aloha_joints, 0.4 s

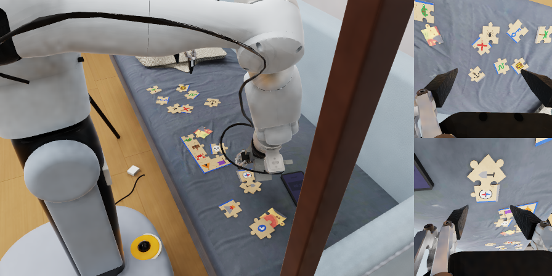R joints 20 75 -117 66 -94 4 18, 498 -37 66, 9 44 -90, -97 26 3, 67. L joints -46 -52 138 -75 27 -35 7, 464 435 181, 0 0 -100, -19 98 0, 97. Camera 81 -682 823, 30 70 -64, 92 -40 -1
[-0.799, -0.907, 2.403, -1.314, 0.473, -0.607, 0.126, 1.00, 0.354, 1.303, -2.045, 1.145, -1.647, 0.071, 0.314, 0.69]

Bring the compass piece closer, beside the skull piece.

[-0.799, -0.907, 2.403, -1.314, 0.473, -0.607, 0.126, 1.00, 0.267, 1.301, -1.998, 1.066, -1.736, 0.036, 0.324, 0.68]
